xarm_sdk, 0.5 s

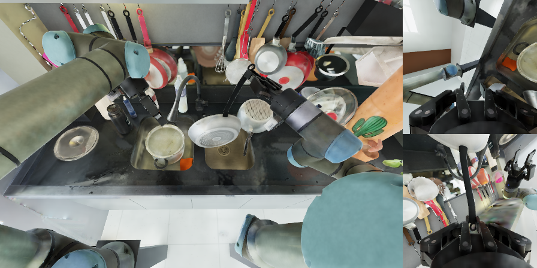R 502 -162 449, 81 58 6, -55 73 40, 20. L 419 124 322, -51 -56 -65, 66 23 -72, 45. Camera 79 0 758, 55 -2 -83, -1 -100 2
right.set_servo_cartesian([502.4, -161.9, 448.9, 81.2, 66.0, 117.5])
right.set_gripper_position(195)
left.set_servo_cartesian([418.8, 123.6, 321.7, -132.2, 14.4, 124.7])
left.set_gripper_position(437)

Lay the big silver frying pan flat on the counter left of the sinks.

right.set_servo_cartesian([490.2, -134.1, 460.5, 83.5, 66.6, 124.3])
right.set_gripper_position(0)
left.set_servo_cartesian([431.1, 92.2, 317.9, -127.2, 15.6, 118.7])
